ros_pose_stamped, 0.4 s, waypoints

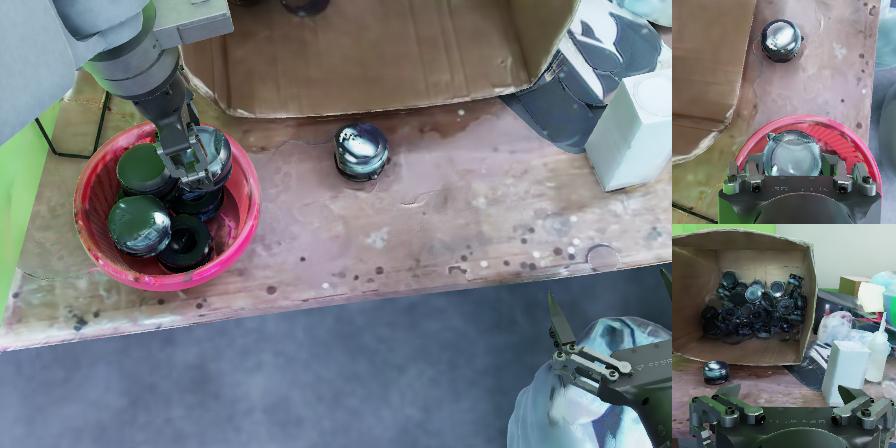R 421 -219 151, 95 12 -28, 13 -99 0, 103. L 606 140 106, 2 -17 -99, -99 -16 0, 61. Camera 117 51 967, 42 -4 -90, -9 -100 0
right_pose: {position: {x: 0.4212, y: -0.2194, z: 0.1514}, orientation: {x: -0.797, y: -0.049, z: -0.600, w: 0.039}}
right_gripper: {position: 0.1032}
left_pose: {position: {x: 0.6057, y: 0.1401, z: 0.1059}, orientation: {x: 0.758, y: -0.647, z: 0.065, w: 0.057}}
left_gripper: {position: 0.0606}

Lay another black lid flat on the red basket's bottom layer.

left_pose: {position: {x: 0.6049, y: 0.1402, z: 0.0714}, orientation: {x: 0.757, y: -0.647, z: 0.066, w: 0.057}}
left_gripper: {position: 0.0457}
